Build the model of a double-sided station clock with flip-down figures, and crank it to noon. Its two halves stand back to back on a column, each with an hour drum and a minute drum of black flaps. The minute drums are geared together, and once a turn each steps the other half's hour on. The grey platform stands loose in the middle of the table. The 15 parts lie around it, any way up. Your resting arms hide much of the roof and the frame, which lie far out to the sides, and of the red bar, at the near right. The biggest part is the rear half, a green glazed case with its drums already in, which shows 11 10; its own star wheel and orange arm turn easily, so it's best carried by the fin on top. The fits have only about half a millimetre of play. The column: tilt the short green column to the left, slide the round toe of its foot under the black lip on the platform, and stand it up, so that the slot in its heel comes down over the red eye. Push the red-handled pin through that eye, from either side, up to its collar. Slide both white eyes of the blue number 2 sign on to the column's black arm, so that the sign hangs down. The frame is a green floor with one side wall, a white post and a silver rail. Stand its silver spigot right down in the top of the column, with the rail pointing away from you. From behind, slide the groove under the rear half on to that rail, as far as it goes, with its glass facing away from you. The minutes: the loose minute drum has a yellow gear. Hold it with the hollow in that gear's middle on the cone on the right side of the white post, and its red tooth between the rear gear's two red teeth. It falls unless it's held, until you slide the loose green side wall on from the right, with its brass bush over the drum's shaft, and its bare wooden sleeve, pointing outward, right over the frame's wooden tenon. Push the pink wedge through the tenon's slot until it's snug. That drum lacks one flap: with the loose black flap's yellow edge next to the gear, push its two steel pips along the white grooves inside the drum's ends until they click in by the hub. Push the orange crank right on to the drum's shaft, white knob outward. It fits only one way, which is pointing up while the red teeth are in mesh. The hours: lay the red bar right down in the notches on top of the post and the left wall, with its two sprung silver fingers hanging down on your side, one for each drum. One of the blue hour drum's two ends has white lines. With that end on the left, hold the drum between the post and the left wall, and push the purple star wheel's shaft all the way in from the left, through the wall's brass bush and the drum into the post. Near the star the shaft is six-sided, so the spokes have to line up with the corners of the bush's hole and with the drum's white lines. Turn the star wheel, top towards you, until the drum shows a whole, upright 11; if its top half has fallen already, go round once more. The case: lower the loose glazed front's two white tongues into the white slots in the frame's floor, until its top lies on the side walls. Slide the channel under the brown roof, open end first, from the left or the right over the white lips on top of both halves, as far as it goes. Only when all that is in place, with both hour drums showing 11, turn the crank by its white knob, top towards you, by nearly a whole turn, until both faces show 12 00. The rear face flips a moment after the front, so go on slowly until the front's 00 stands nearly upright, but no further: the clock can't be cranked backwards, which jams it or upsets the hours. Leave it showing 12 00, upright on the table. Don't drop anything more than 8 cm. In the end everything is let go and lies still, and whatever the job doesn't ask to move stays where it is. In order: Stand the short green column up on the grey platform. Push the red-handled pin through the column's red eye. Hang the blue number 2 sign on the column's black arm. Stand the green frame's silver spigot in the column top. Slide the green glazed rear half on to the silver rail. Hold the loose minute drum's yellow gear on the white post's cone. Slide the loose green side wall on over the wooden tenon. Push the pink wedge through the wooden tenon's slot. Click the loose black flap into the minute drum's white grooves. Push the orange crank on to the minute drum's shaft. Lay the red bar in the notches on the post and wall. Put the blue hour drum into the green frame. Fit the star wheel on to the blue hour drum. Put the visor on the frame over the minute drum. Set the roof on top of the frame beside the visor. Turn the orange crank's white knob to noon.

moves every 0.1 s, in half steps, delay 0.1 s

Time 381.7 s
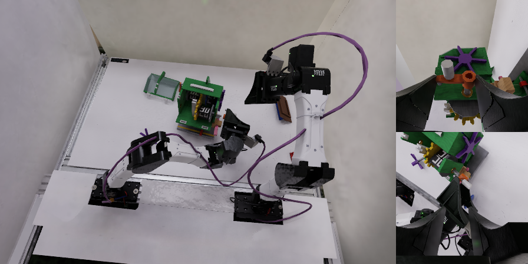C562 R550651364448571547585542531038 L539682369528502596499600498061

R501506503
R500506500
R501504498
R499502496
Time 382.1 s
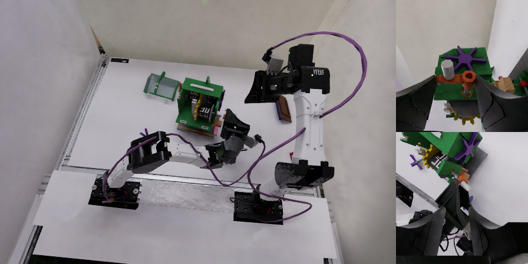C562 R550651365448571548585542531038 L539682369528502596499600498061

R499502496
hold
R499502496
R499502496
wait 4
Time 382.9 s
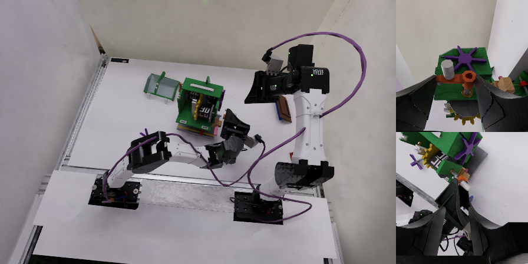C562 R550652365448571547585542531038 L539682369528502596499600498061

hold
L498502499
L496502501499502502490
L493502502
L493498502
L495492502
L497488503
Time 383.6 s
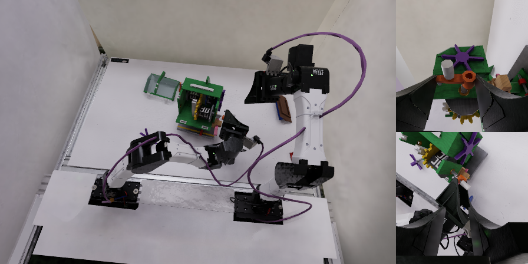C562 R550652365448571547585542531038 L538684369528503596497600498061

L499490502
L501492503
L501494503
L501494503
L501494503
L499494504
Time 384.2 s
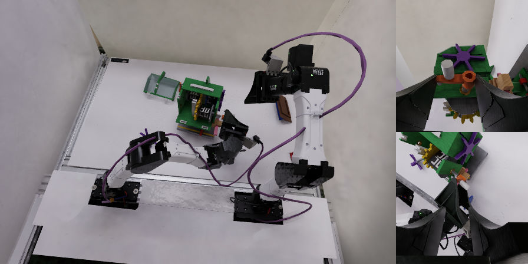C562 R550652365448571547585542530038 L537683369528503596498600498061

L499496504
hold
hold
hold
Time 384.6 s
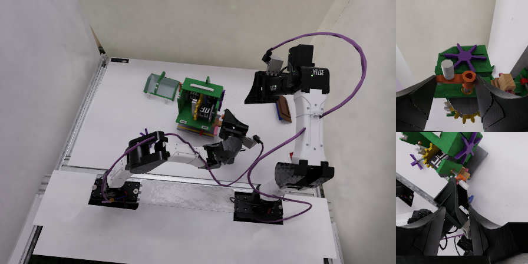C562 R550651365448571547585542531038 L537682369529502596498600498061

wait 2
L497500503
L494500504
L492500504
L490498503
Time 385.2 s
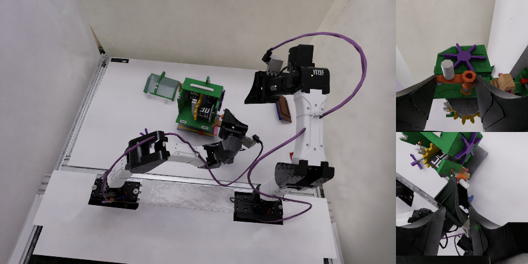C562 R550651365448571547585542531038 L537683370529503596497600498061

L493494502
L495492502
L497492503
L495492502
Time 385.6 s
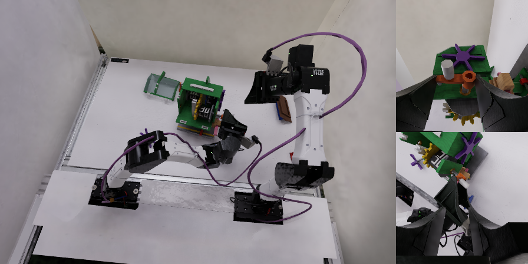C562 R550651365448571547585542531038 L536683370530503595497600498061

L497492501
L497494501
L497496501
L497496501
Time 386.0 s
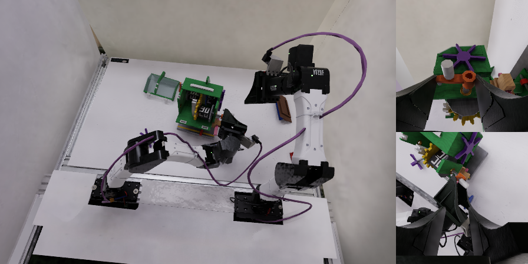C562 R550651365448571547585542531038 L536683370530503595498600498061

L497496501
L497498501
L497498501
L497498501
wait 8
L498496499
L498494499
L498494499
L498494499
L496494501
hold
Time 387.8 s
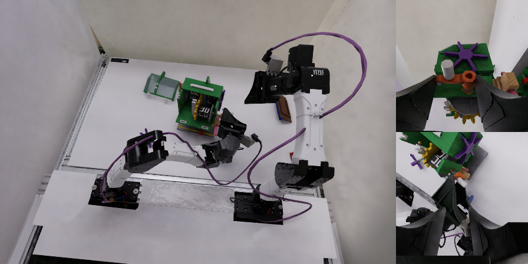C562 R550651365448571547585542531038 L535682370528502596499600498061

L501500498
L498500499
hold
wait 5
L502504501
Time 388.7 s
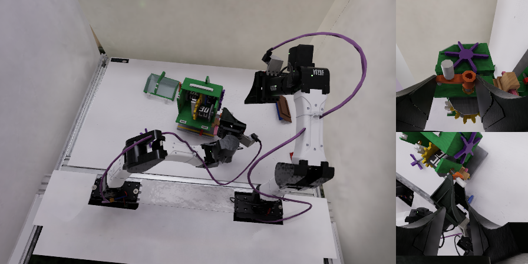C562 R550651365448571547585542531038 L535681370529502596499600498061

L502506501
L502506501
L499508502
L497508503497498501490
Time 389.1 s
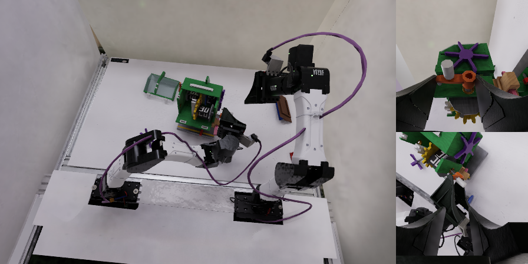C562 R550651365448571547585542531038 L535681370529502596499600498061

L492508504
L487506506
L482504508
L480506510497498503490
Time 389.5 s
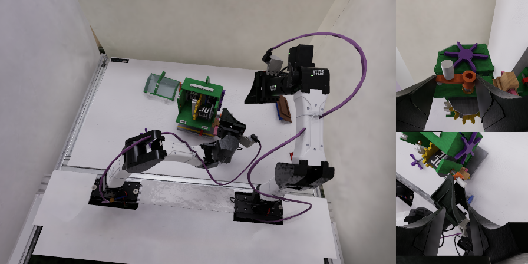C562 R550651365448571547585542531038 L535681370530503595499600497061

L476506513497496503490
L476506513495494502490
L476508513497494503490
L481504506
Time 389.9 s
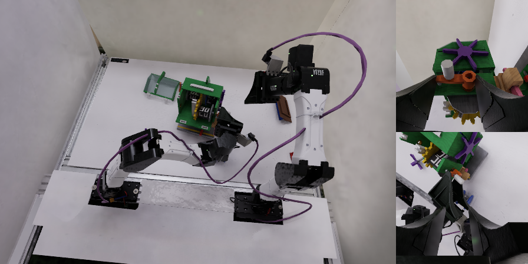C562 R550651365448571547585542531038 L532682371530504595498600496061

L486506503
L493504502
L495506502
L495506502
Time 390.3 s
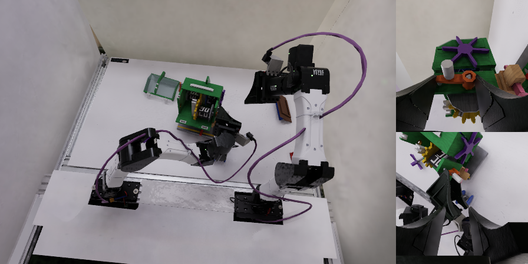C562 R550651365448571547585542531038 L531682372530505595498600495061

L495506502
L495504502
L495504502
L495504502
R522522493496502494500 L497504501
R542542483491504490500 L499502502500498500490
R558560476486504486500 L502500501500500500490
R570562472487504483500
R571560468488502479500
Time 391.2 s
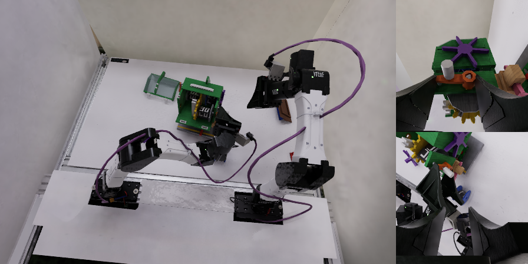C562 R555658363451575543587543525038 L531682372530505595498600495061

R568560465488500479500
R570560464488498479500 L500500500500500500517
R570562464487498478500 L500500500500500500517
R570564464487498478500 L500500500500500500517
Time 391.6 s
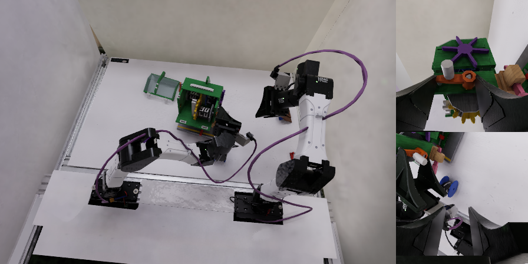C562 R565668359458582539591538519038 L531682372530505595498600495068

R570564464487498478500 L506500496
R570562464487498478500 L512500490500506500500
R573560469487498476500 L514500490500506500500
R574560471489498477500 L509500476500506500500
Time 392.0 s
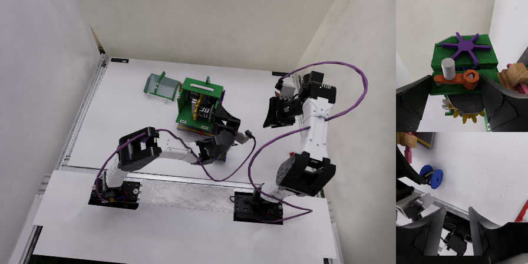C562 R575678353464588531593534513038 L529681373527505596499600496077

R575562474490498475500 L505498463498506499500
R577564475489498477500 L498498453
R579566475487498476500 L493494449
R578566477487498476500 L486496450
